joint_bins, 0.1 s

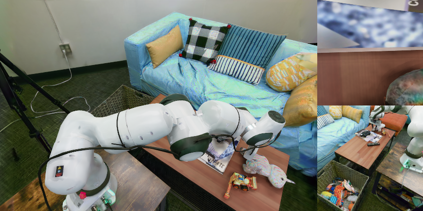R joints -43 70 11 -60 -10 132 -76, 620 -451 504, 0 0 -100, 100 -1 0, 42. Camera -38 -350 1382, 53 43 -73, 63 -78 0

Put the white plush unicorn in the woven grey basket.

128 130 128 131 128 127 128 0
